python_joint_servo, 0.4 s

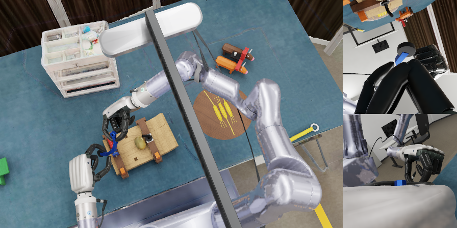R joints 69 -102 82 -62 96 63 209, 316 109 233, -83 54 -13, 53 70 -48, 9, tips -11 100 105, -30 106 137, -31 74 86, -43 74 67, -58 71 57. L joints -25 -100 16 -102 77 107 2, 303 143 189, 29 -94 -16, 90 22 37, 17, tips 18 98 113, 43 109 139, 34 77 77, 47 83 63, 62 81 51. Camera -24 59 1262, 33 -12 -94, -35 -94 0
right.servo_j([1.197, -1.781, 1.428, -1.084, 1.672, 1.099, 3.646])
right.gripper.move(0.009)
right.move_thumb(-0.011, 0.100, 0.105)
right.move_index(-0.030, 0.106, 0.137)
right.move_middle(-0.031, 0.074, 0.086)
right.move_ring(-0.043, 0.074, 0.067)
right.move_little(-0.058, 0.071, 0.057)
left.servo_j([-0.442, -1.752, 0.273, -1.787, 1.340, 1.865, 0.043])
left.gripper.move(0.017)
left.move_thumb(0.018, 0.098, 0.113)
left.move_index(0.043, 0.109, 0.139)
left.move_middle(0.034, 0.077, 0.077)
left.move_ring(0.047, 0.083, 0.063)
left.move_little(0.062, 0.081, 0.051)

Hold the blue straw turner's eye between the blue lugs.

right.servo_j([1.197, -1.781, 1.428, -1.084, 1.672, 1.098, 3.646])
right.gripper.move(0.000)
right.move_thumb(-0.011, 0.099, 0.106)
left.servo_j([-0.392, -1.686, 0.286, -1.788, 1.390, 1.845, -0.002])
left.gripper.move(0.022)
left.move_thumb(0.018, 0.098, 0.112)
left.move_index(0.043, 0.108, 0.139)
